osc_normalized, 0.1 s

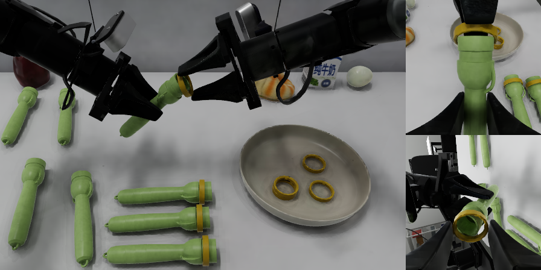R 399 -1 169, -1 92 -39, -2 -39 -92, 37. L 401 60 122, -5 -81 -58, -100 4 2, 20. Camera 10 -10 429, 73 -1 -68, 0 -100 1

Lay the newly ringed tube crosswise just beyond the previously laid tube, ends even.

[-0.002, 0.014, 0.007, -0.066, 0.001, 0.001, 0.51, 0.000, 0.000, 0.000, 0.000, 0.000, 0.000, 0.88]
